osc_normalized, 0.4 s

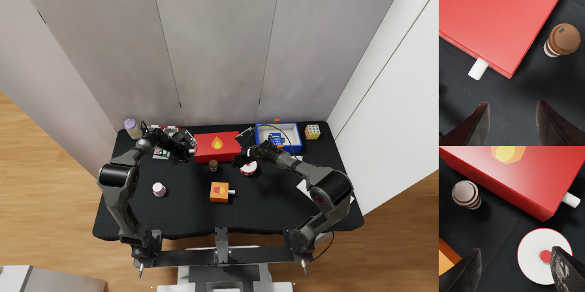R 321 -91 165, 41 29 -87, 59 -81 1, 55. L 370 156 135, 21 -39 -90, -82 -57 6, 38. Camera -199 -4 1042, 55 1 -83, -3 -100 -3

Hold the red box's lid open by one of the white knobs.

[0.000, 0.000, 0.000, 0.000, 0.000, 0.000, -0.12, 0.110, 0.045, -0.028, 0.121, -0.211, -0.389, 0.23]
